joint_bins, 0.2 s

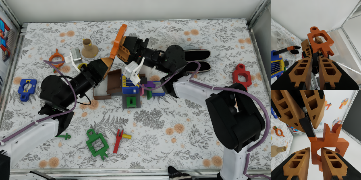R joints 29 118 71 64 -43 -73, 424 55 276, 29 93 22, 3 -23 97, 23. L joints -21 84 36 54 31 -74, 365 80 270, 63 -77 11, -31 -12 94, 11. Camera 5 -2 845, 42 0 -91, -1 -100 -1

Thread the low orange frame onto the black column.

126 127 125 130 127 129 65 127 128 128 128 127 128 0
